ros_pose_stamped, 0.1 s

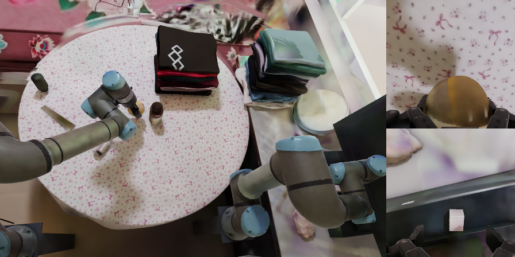R 112 -964 166, -9 -33 -94, 96 -26 0, 87. L 572 2 62, 12 -28 -95, 91 41 0, 75. Camera -8 2 1128, 39 -24 -89, -10 -97 21
right_pose: {position: {x: 0.1115, y: -0.9643, z: 0.1657}, orientation: {x: 0.783, y: 0.597, z: -0.138, w: 0.105}}
right_gripper: {position: 0.0871}
left_pose: {position: {x: 0.5723, y: 0.0019, z: 0.0620}, orientation: {x: 0.536, y: 0.830, z: -0.084, w: 0.129}}
left_gripper: {position: 0.0748}

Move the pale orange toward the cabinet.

right_pose: {position: {x: 0.1114, y: -0.9642, z: 0.1656}, orientation: {x: 0.783, y: 0.598, z: -0.138, w: 0.106}}
right_gripper: {position: 0.0873}
left_pose: {position: {x: 0.4594, y: -0.0004, z: 0.0498}, orientation: {x: 0.661, y: 0.733, z: -0.110, w: 0.116}}
left_gripper: {position: 0.0356}
